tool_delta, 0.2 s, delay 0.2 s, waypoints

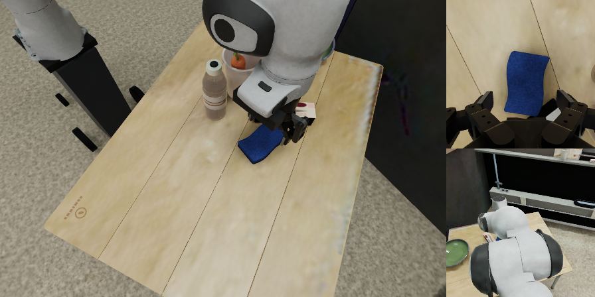R 103 467 289, -1 100 0, -71 0 70, 85. Camera 542, 0 89 45, 100 0 0

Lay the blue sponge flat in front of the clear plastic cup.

R500500510500500500501
